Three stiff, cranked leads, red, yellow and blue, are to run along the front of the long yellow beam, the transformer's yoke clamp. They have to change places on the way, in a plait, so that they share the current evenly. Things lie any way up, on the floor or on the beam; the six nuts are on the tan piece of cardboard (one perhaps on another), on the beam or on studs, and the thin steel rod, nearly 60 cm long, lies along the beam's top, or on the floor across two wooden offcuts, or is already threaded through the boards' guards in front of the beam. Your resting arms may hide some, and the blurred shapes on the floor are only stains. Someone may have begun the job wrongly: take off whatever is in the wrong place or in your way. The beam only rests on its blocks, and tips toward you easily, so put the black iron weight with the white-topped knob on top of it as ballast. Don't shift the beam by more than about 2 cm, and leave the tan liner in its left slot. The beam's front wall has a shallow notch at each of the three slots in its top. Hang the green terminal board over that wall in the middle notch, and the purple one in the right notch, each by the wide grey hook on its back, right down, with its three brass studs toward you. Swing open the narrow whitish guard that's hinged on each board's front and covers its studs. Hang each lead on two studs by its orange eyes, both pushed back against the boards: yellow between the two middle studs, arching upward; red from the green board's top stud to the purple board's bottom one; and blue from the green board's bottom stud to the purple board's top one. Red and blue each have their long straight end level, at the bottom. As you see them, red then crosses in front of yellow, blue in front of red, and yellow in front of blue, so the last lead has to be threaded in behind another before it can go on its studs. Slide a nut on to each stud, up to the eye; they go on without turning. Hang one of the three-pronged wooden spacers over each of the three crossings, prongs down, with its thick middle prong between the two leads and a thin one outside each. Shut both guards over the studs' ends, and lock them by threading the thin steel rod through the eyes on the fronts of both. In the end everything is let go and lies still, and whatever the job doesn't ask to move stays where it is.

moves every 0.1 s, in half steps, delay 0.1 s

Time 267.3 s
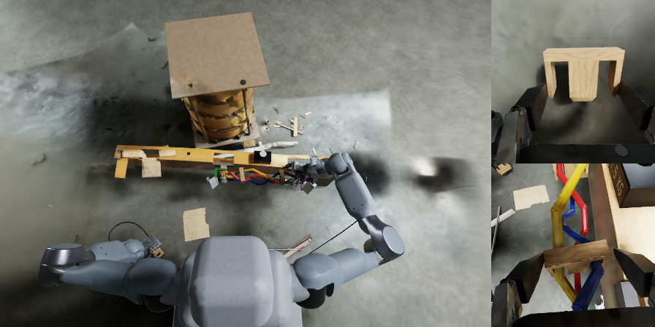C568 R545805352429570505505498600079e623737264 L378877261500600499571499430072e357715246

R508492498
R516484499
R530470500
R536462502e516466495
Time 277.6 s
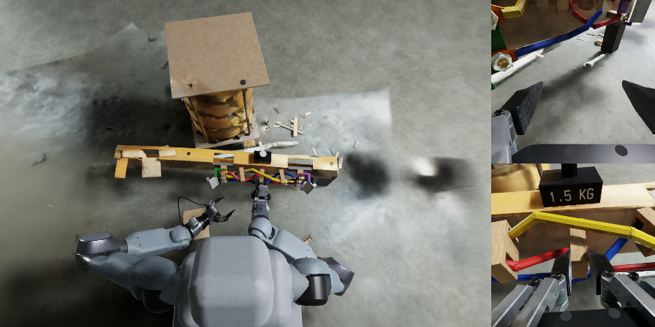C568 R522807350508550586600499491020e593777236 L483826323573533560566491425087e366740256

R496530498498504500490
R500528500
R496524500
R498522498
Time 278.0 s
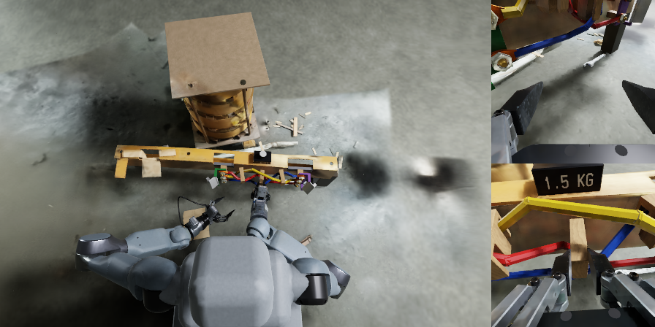C568 R522812350510550586599499489020e590778233 L483826323573533560566491425087e366740256

R496512500
R496512500
R496514500
R496516500
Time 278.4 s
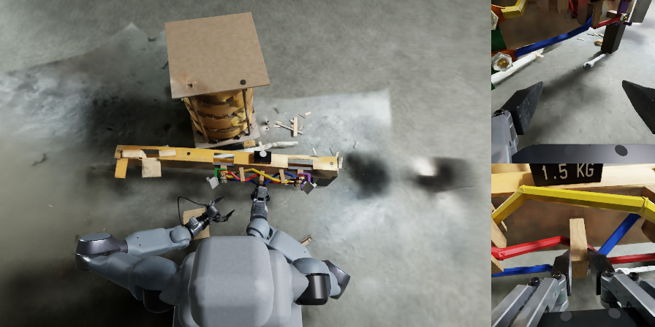C568 R522814350510550586599499489020e590778233 L483826323573533560566491425087e366740256

R496516500
R496510500
R496504500
R496502500
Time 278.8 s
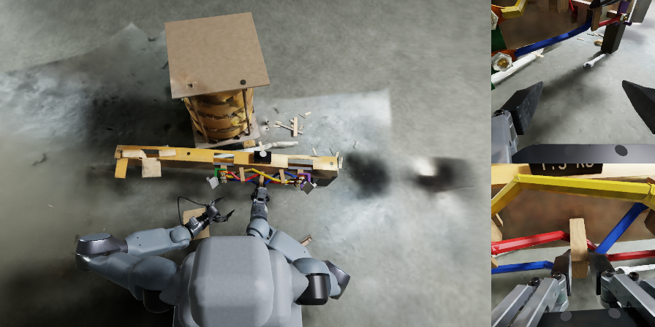C568 R522817350510550586599498489020e590778233 L483826323573533560566491425087e366740256

R496500500e495502490
R496500500
hold
hold
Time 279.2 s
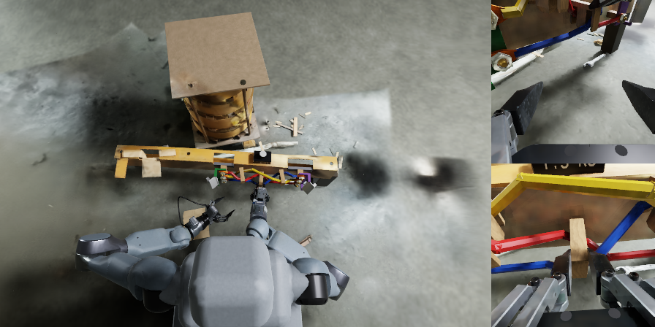C568 R521817350510550586599499489020e589779232 L483826323573533560566491425087e366740256

hold
R500500500500500500514
R500500500500500500508
R500500500500500500505
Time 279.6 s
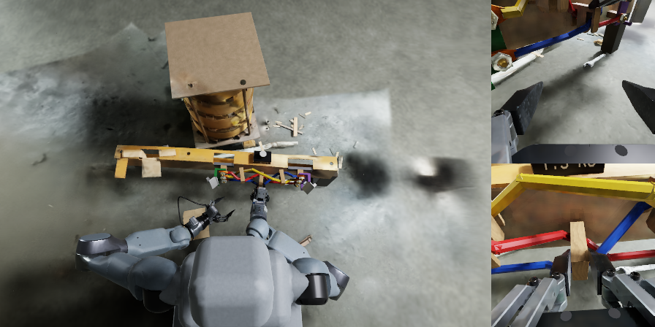C568 R522817350510550586599499489024e589779232 L483826323573533560566491425087e366740256

hold
hold
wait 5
R499494490
R497488480
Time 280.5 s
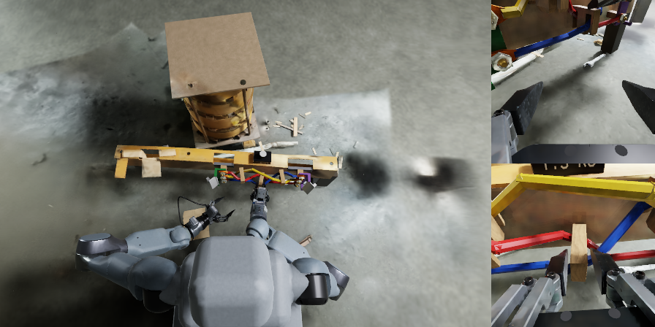C568 R522817350510550586599499489027e589779231 L483826323573533560566491425087e366740256

R496480464
R497476456
R496482466
R497488478
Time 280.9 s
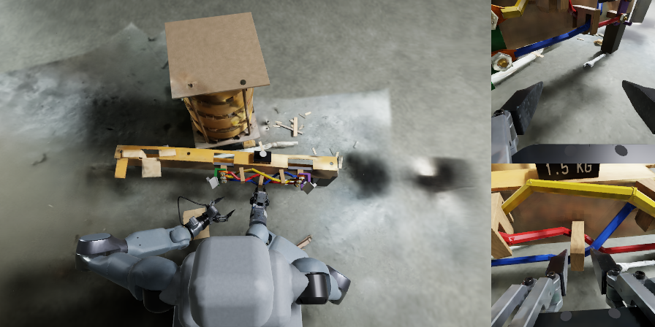C568 R521813343510550586599499489027e590778228 L483826323573533560566491425087e366740256

R501494490e499498482
R500498496e497500486
R511512491506488502500 L480486505498494502500
R521524483512476503500 L459474508496488502500
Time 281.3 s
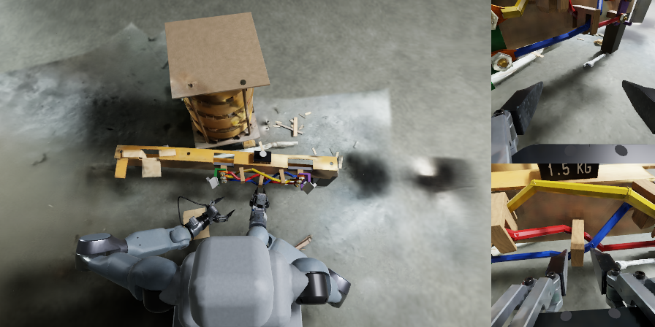C568 R520812341508549587600500491027e593775225 L483826323572533561566491426087e366739256

R548546469514464497500 L435452520502490498460
R556554463516454499500 L420438530508496496460
R581560457512448495473 L407436549516500495460e472444460
R591556457512446493473 L411434559522506493460e482460465
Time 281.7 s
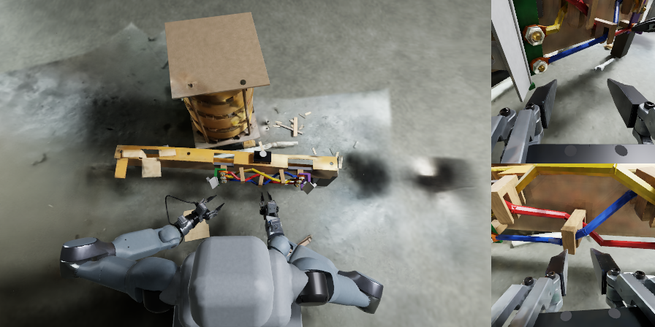C568 R526818337485539591599502515027e613759224 L471819325569532564570491429057e361730251

R614546462509448490484e575368524 L414450559520504495460
R632542465503448488500e557380527 L423460556516500497468
R645518478499456486500 L446470541510498497484
R651502487493466484500 L458476536508498498500
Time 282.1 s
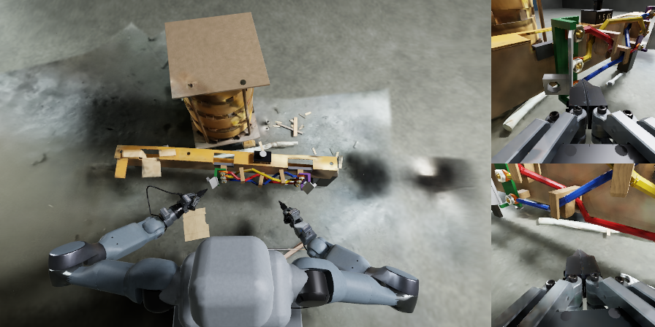C568 R547826327448535578582497557000e630728230 L454806337573519565567498426001e358723246

R642476498489474483500 L479486519
R638460510489480485500 L489494511
R623438525492486492500 L498498504e501508488
R618428533496490496500 L500498502e501508488
